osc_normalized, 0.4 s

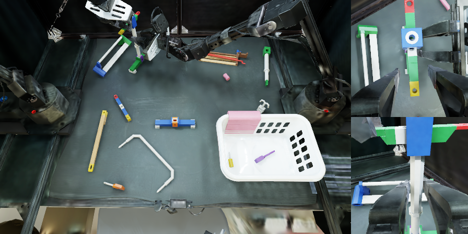R 263 168 134, 45 89 0, 89 -45 2, 14. L 223 188 207, 45 -23 -86, -44 -90 1, 35. Camera -399 -5 674, 50 2 -87, 1 -100 -2

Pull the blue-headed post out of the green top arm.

[0.000, 0.000, 0.000, -0.003, -0.001, 0.002, 1.00, 0.001, -0.001, -0.002, 0.000, 0.000, 0.000, -0.14]
